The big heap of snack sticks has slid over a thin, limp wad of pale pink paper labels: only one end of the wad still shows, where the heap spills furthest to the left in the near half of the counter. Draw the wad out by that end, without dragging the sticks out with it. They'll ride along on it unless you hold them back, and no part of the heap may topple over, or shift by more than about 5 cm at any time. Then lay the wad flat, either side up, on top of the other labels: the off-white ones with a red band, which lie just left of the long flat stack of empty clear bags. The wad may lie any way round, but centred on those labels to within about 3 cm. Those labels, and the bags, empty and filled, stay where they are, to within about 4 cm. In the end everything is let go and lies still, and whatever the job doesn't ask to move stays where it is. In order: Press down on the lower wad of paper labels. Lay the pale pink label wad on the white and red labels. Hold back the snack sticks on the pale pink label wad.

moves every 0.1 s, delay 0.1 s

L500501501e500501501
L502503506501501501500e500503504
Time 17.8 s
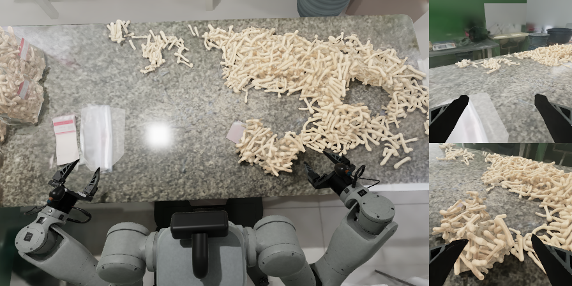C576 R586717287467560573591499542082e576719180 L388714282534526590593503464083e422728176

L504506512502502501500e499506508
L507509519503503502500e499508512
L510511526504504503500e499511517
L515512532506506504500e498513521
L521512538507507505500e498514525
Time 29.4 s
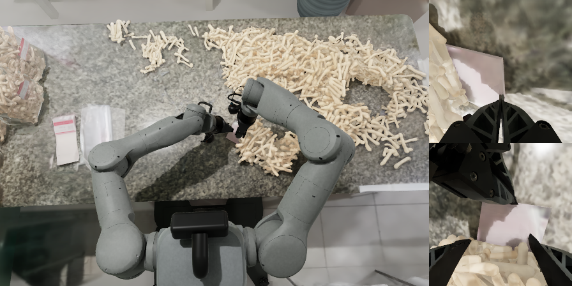C576 R526759323486596478532526591076e568650282 L517768329557581513424547545000e414696279

R500505497
R500504498
R500503498
R500503498
R500504498
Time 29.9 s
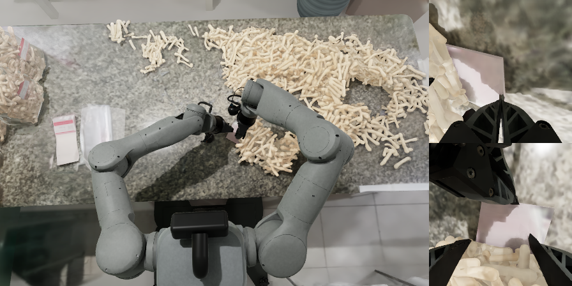C576 R526761322486596478532526591076e568651282 L517768329557581513424547544000e414696279

R501504498
R501503498
R500503499e496498501
R500504498e495498501
R502503499
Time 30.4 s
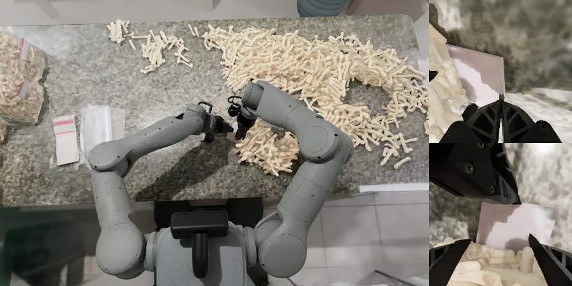C576 R526763322486596477532526591076e568651282 L517768329557581513424547544000e414696279

R501502500
R500502500
hold
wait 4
R501495501 L500499500
R502489503 L500498500
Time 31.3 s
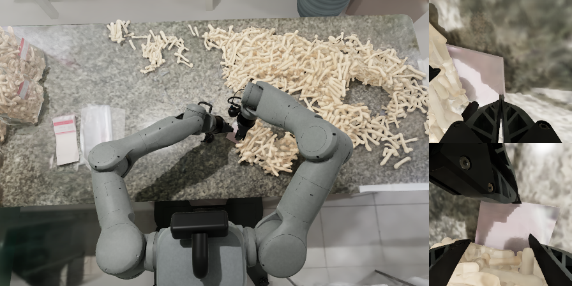C576 R526763321486596477532526591076e567651283 L517767329557581513424547544000e414696279

R502485505499500500500 L499497501
R502484506 L499497501
R502485506499500501500 L498497501
R502485506 L499496500
R503485507 L499496500
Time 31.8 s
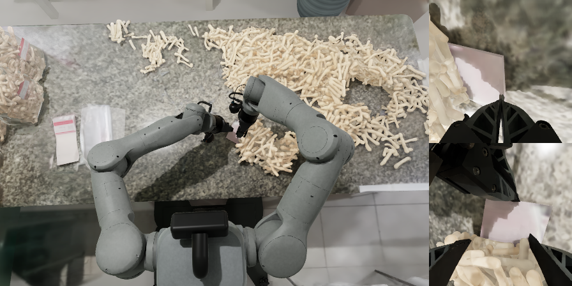C576 R526757323485596475532529590076e567648282 L517766329558581513424547544000e414696280

R501490505 L499497500
R503491504499500501500 L499499501499501501528
R506490503497500501500 L500499500498502502528
R507489506497500501500 L501499501497502502520
R506489506498500501500 L502499500497502502500
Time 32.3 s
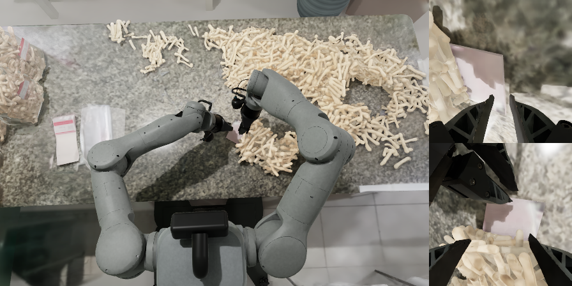C576 R528752325483594472531532589076e566647282 L516766329556582510424547544025e414695280

R506491505498500501500 L501499501498501502500
R505492504 L501499500498501502500e507489506
R504493504499500501500 L501500500498502502500e507488507
R504494503498500501500 L500499502499502503500
R505494503
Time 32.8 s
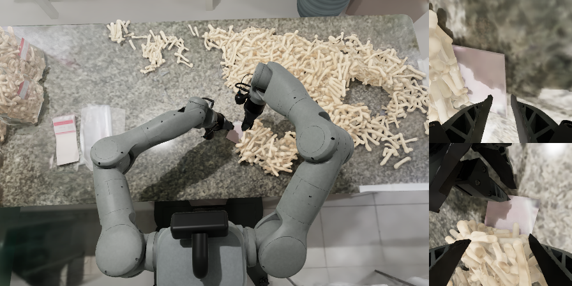C576 R530747326481593469530536588076e565647282 L517766329554584505423546544027e418691283

R504495502499500501500 L501500500499501501500
R503495502 L500501499498501501500
R503496503499500501500 L501500499498501501500e506489505
R503496502 Le506487505
R502498501 L499499502
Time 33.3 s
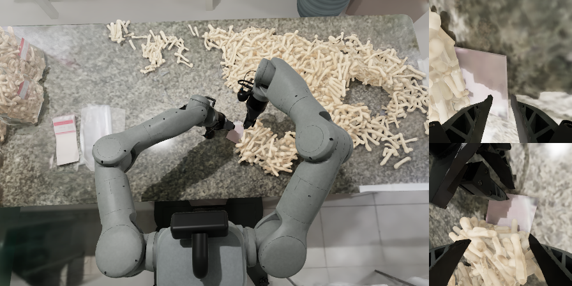C576 R531745327480592467529538588076e565647282 L517766329553585502423546544027e421689284

L500500501494504506500
L501500499488508510500
L506497502487509510500
L505498502487508510500e589435509
L500498508496505508500
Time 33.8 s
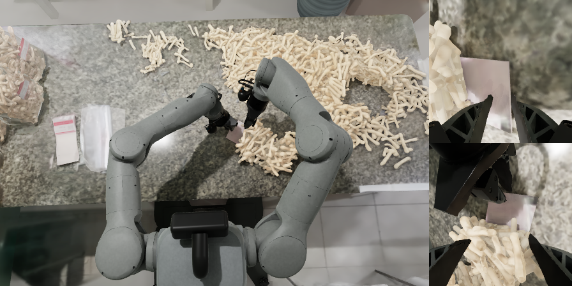C576 R532745328480592467529538588076e565647282 L518767326543588481423547544027e435682288

L494496513501502507500e543464499
Re494497501 L494497512503501505500
Re494497501 L497500505
R502500501 L499501502
L499502501
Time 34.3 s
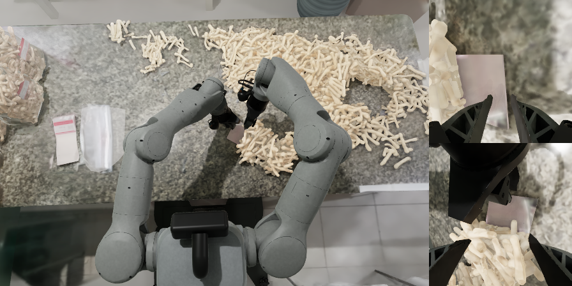C576 R532745327480592466529539588076e563646283 L518767328537590478422543546028e450670288

L499502501e507495499
L499502502e508494499
L498501503
L500500503
L500499503
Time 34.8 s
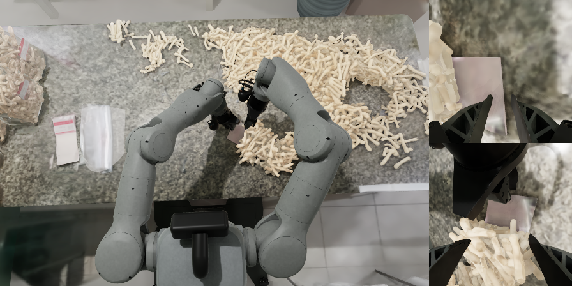C576 R532745327480592466529538587076e564646283 L518768328536590478422543546028e452670288

L500499503
L499499502501500500472
L499499501501500500472
L499499501500500500485
L499498503500499500491
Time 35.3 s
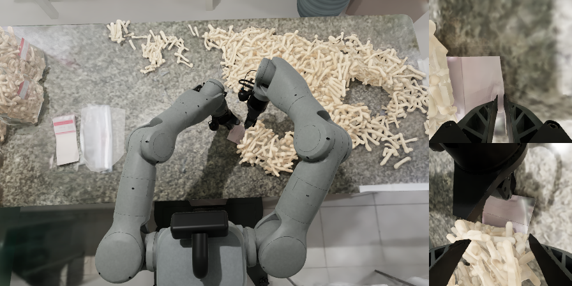C576 R532745327480592466529538587076e563646283 L518768328536590478422543546010e452670288

L499499502501499500491
L500500500500500500491
hold
hold
hold
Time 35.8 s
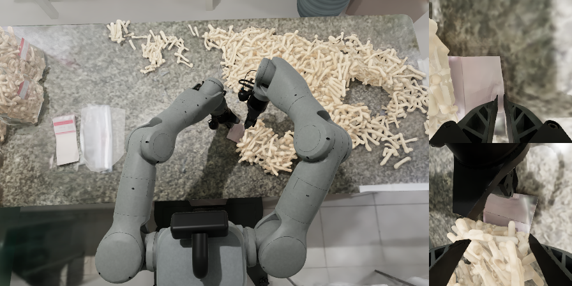C576 R532745327480592466529538587076e564646282 L518768329537590478422543545010e452670288

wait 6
R496505499501502503500
R493509498503504506500
R491511495504505508500
R490511494504504508500
R492510494503503506500
